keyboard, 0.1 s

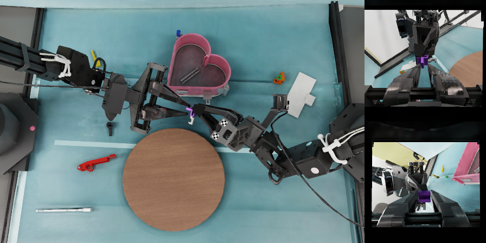R 66 653 217, -80 9 60, 36 86 35, 25. L 31 662 217, 96 2 -29, -27 46 -85, 14. Camera 815, 4 96 27, 100 -4 0

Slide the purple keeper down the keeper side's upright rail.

R> x25
